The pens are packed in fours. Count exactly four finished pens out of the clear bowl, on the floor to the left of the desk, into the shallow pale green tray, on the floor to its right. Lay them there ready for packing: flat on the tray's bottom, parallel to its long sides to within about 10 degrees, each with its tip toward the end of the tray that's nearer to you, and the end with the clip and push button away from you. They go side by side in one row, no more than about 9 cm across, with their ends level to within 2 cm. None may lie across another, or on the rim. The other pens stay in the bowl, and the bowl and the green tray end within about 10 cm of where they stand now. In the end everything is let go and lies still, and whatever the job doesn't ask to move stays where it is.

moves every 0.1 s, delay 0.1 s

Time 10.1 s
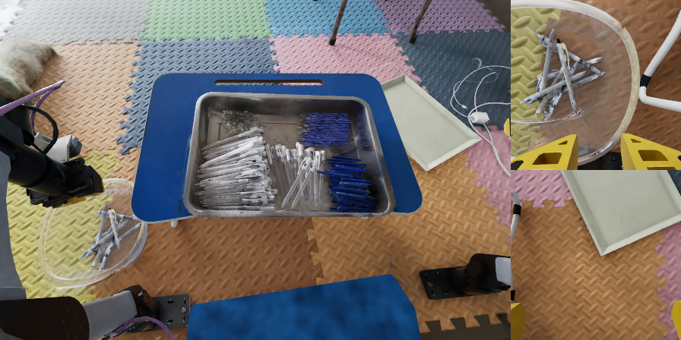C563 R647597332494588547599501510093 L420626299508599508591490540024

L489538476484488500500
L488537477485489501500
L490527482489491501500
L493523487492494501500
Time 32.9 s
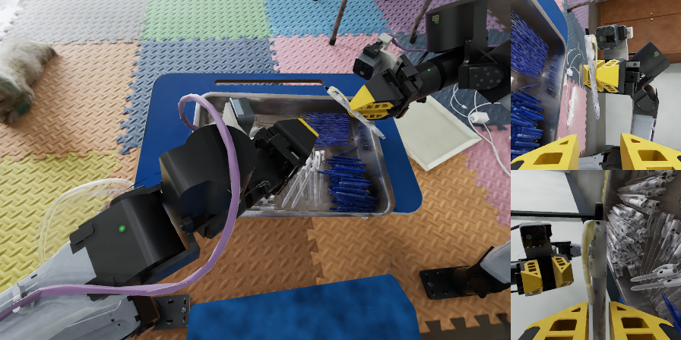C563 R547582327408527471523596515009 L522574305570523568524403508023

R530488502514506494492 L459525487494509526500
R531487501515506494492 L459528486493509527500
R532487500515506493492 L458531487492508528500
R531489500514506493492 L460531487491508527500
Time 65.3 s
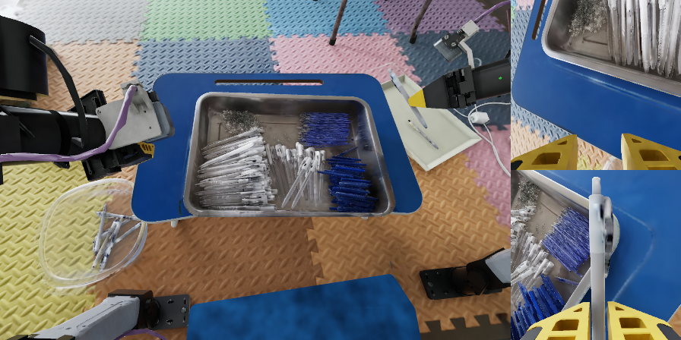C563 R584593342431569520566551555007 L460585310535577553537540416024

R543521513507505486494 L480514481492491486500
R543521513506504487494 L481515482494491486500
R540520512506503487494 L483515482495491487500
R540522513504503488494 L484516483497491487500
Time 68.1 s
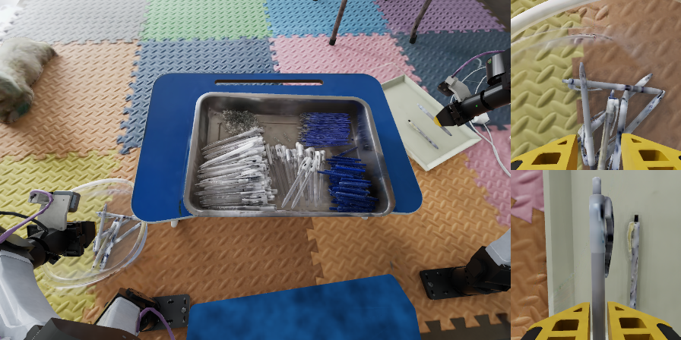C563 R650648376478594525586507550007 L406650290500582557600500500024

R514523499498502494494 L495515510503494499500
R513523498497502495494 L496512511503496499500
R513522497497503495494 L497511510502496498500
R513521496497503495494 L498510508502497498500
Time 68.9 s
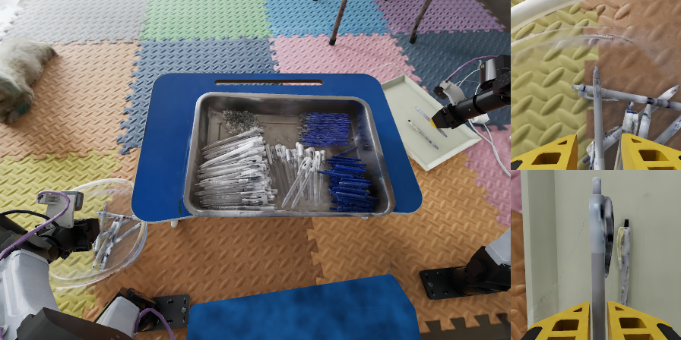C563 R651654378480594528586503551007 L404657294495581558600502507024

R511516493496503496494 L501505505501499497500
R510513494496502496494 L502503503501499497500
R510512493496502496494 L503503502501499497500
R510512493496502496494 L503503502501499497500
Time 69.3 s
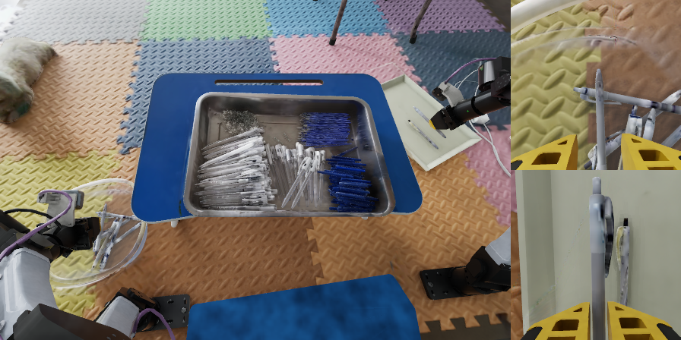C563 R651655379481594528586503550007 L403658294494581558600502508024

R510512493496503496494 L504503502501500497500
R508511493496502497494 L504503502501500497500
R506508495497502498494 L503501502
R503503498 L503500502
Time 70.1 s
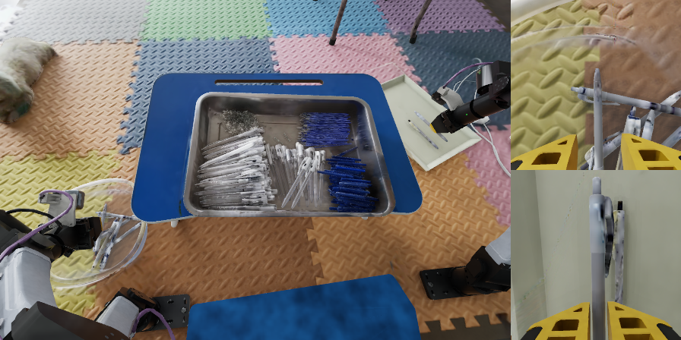C563 R654659377485596525587501549007 L403659295495581558600500509024

hold
hold
hold
hold
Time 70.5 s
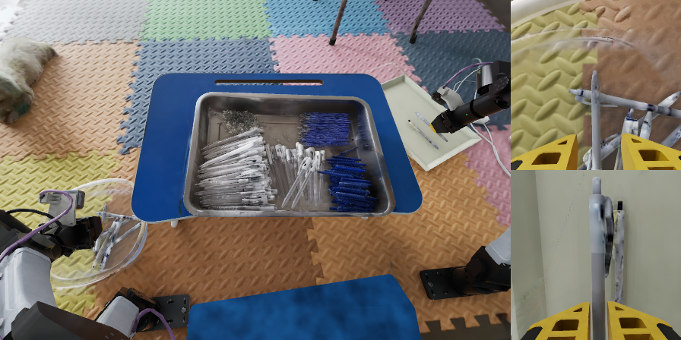C563 R654659377485596525587501549007 L404658295496580559600499508024

R499509500 L497510508
R499517500 L495519516
R499518500 L494519515
R499520501 L491517515500498502500
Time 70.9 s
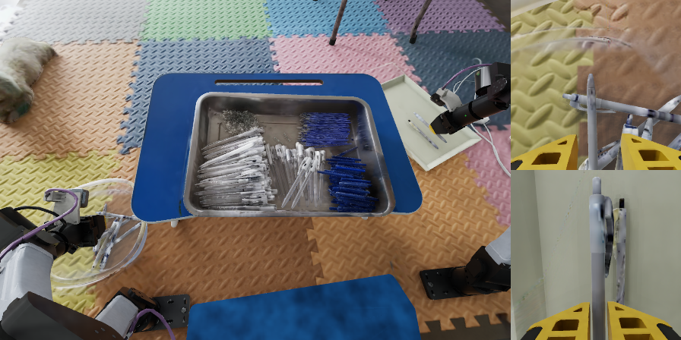C563 R654661376484596524587502549007 L405663297499581559600496506024

R499517504 L488512515500496504500
R500515505503500500494 L489513515500497504500
R500513505503500500494 L489513512499496504500
R500509504 L488508507499496505500
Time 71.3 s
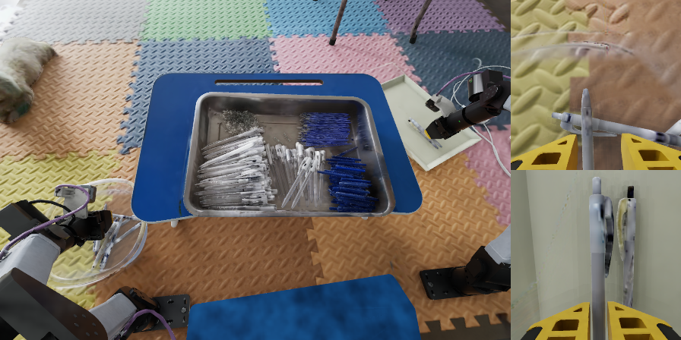C563 R654666376484596523587503549007 L405667302501581559600495506024

R500505505 L488503503499496505500
R500502504 L489501501499497504500
R499502504 L491502499498497504500
R499502503 L492502498498497503500
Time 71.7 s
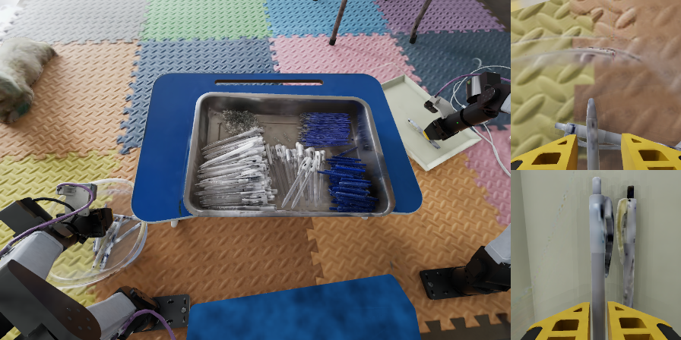C563 R654667376485596524587502549007 L404669304499580560600496507024

R499502502 L493502498498497503500
R499502501 L494502498498498502500
R499506501 L496504500498498502500
R499507501 L497506503
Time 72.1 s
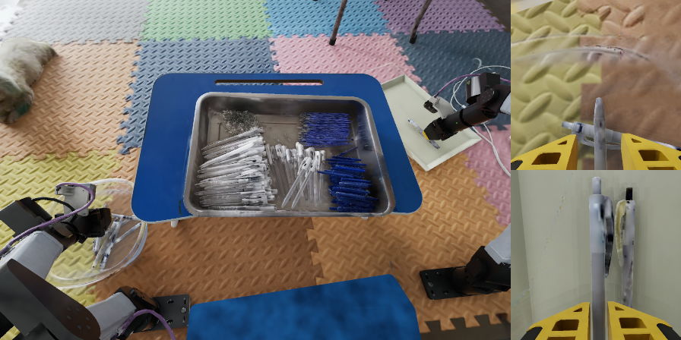C563 R654668377485596525587501549007 L402669303496581559600498508024

R499509501 L498507505
R499507501 L499506505
R499506501 L500505505
R499506501 L500505505
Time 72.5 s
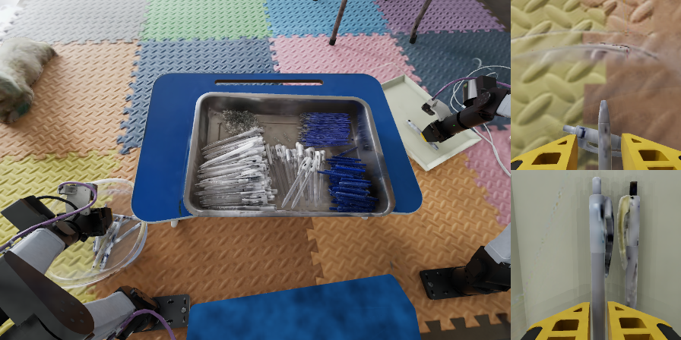C563 R654670376485596525587501549007 L402671304495582558600499509024

R499506501 L500505505
R499505501 L500505504
R499503501 L500502503
L501501502
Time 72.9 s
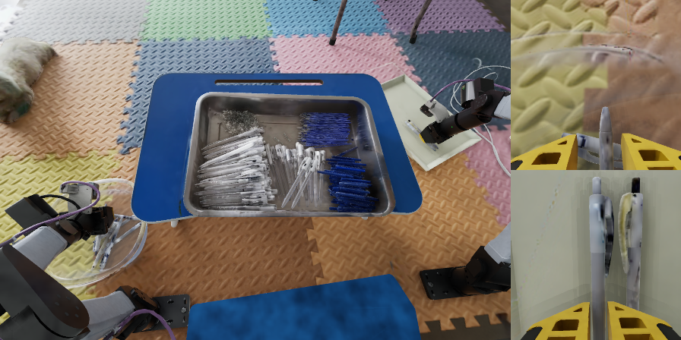C563 R654672377485596525587501549007 L401673305495582558600499510024

hold
hold
hold
hold
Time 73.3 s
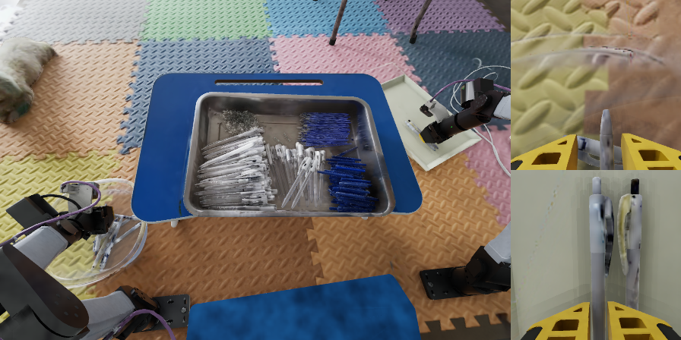C563 R654672377485596525587501549007 L401673306495581558600500510024

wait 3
R499500500500500501514 L500500500500500499476
R499499500500500501507 L500500500500500499476
R499499500500500501505 L500500501500500500492
L500500501500500500494
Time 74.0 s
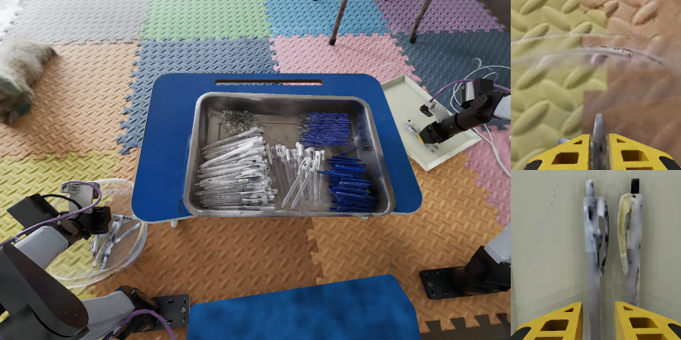C563 R654672377485596525587501549015 L401673306495581558600500509008

R499497500 L500500501500500500494
R500496500 L500499500500500500494
R500491500 L500494499
R500486500 L501489499
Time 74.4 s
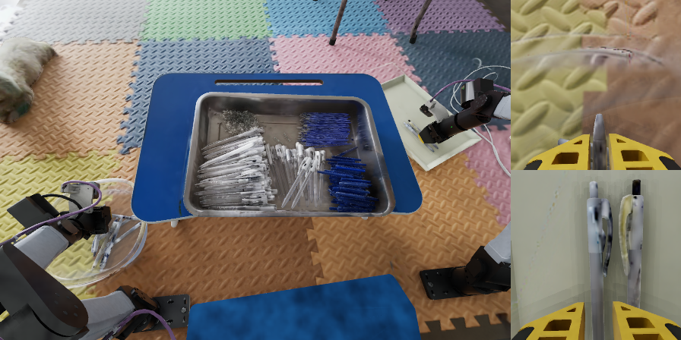C563 R654672377484595525587502549014 L401673306495581558600500509008

R500471499 L502473497
R501455501 L504456495
R501439501 L503439495
R502429499 L504432494
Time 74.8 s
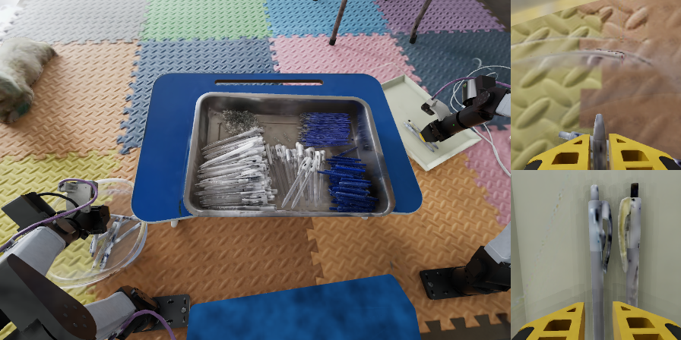C563 R654669377484596524587502549014 L402667305495581558600500509008

R502431494 L507444491
R502435491 L511457488497501496494
R501447490 L511473488496501496494
R502458490 L509480490497501497494
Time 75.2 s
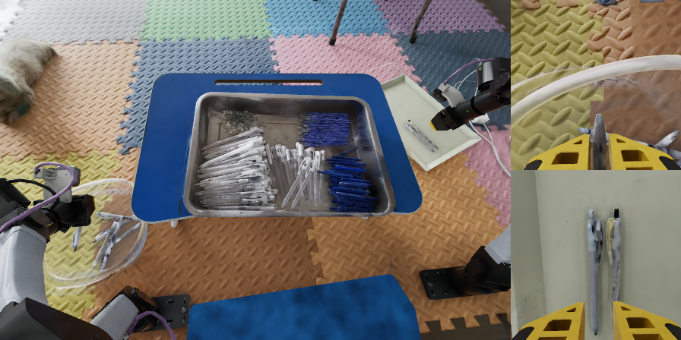C563 R654656379484596525587502549014 L402650306493580559600501509008

R502467491 L507484492
R502470493 L504485495
R502470496504500499500 L501485497
R502470498504500499500 L500484499502501502494
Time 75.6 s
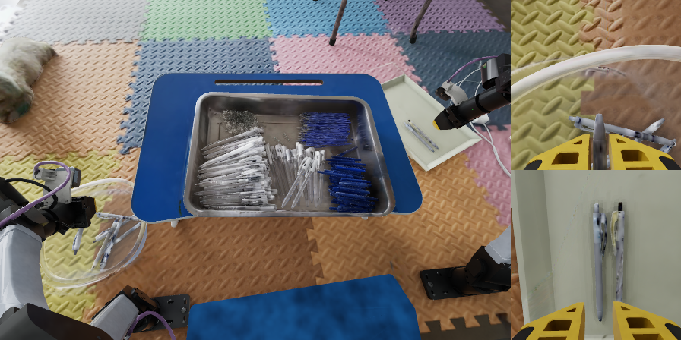C563 R654654377483596522587504549014 L404650304497583556600497510008

R502470499505500499500 L499484500503501502494
R502470499505500499500 L499484500503501502494
R502473499505500499500 L499486500503501502494
R502480500504500499500 L500491500
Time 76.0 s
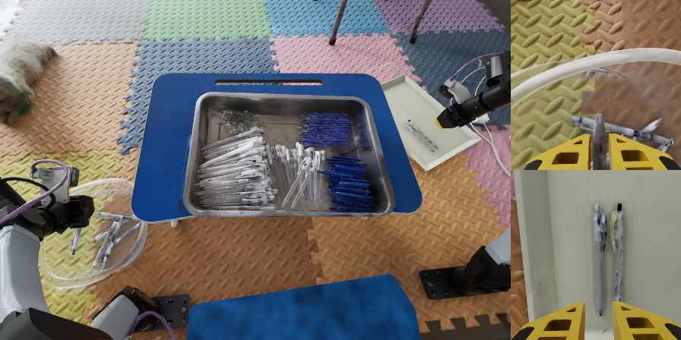C563 R654650377484596524587503548014 L404647303496582557600498510008

R501492500 L501497500
R500502499
R500506499
R500506499
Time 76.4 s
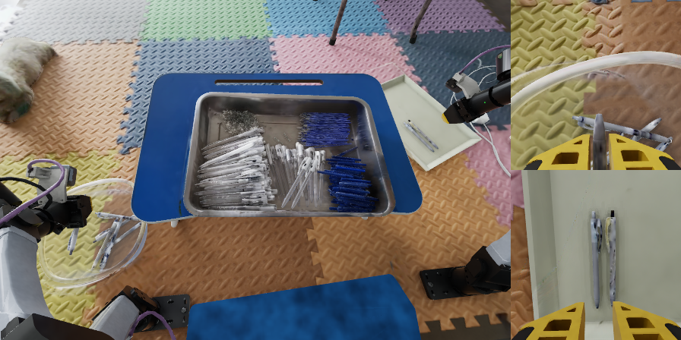C563 R655645377484595527588501548014 L404646303496581558600499509008

R500506500
R500506500
R500506500
R500506500
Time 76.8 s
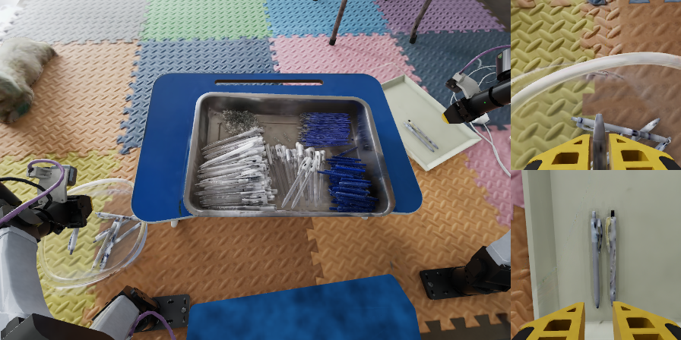C563 R655645376484595527588501548014 L404646303496581558600499508007

R500506499
R500506499
R500506498
R500505498
R500505499
R500504500
R500503500
R500503500
R500503500
R493497495502496501534 L504494501499501497494
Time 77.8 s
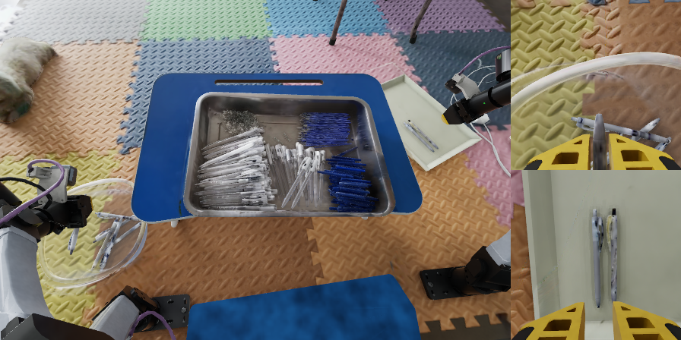C563 R655646376484595526588501548014 L404646303496581558600499508007

R486491490505493502534 L509487502498502493494
R474478484511487503518 L519473504496503487494
R465456484520483504500 L530465503495505481494
R460437487527480505500 L540461502494505478494
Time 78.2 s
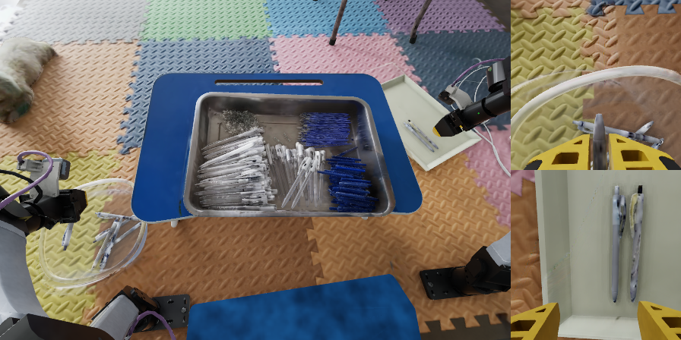C563 R652651369480596520585507552047 L404639305499581559600496507007

R455432490529478506500 L549461499492504476494
R454439489528477507500 L553463497491503476494
R454448486525477507500 L554463496491502477494
R458454486522478508500 L550468495491500480494
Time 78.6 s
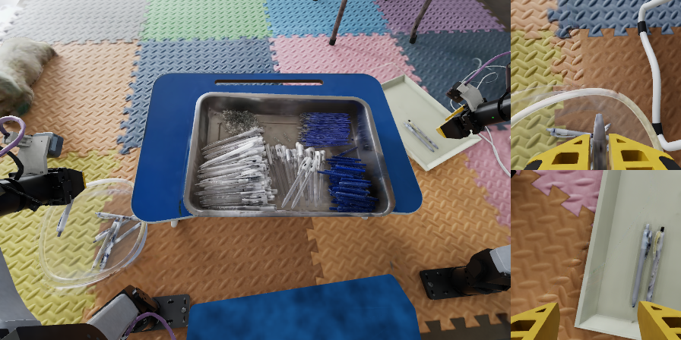C563 R640637362469589534573499568047 L414622309514580558598483500007

R460454489522479508500 L547472495491499483494
R467458492520482507500 L540479495491498485494
R468460490520483508500 L537479496492498487494
R467460489520483508500 L537478497492498488494
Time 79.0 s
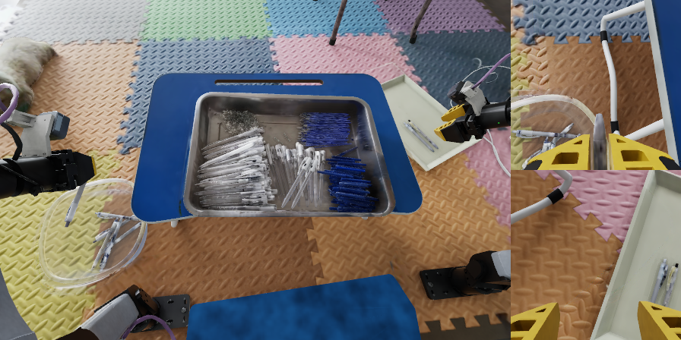C563 R631629357457582538561495579047 L426611311524579556596472498007

R469461489519484508500 L534480497493498490494
R468459489519483509500 L535480497493498491494
R468459488520483510500 L535480497492498491494
R470462488519484509500 L532482498492498492494
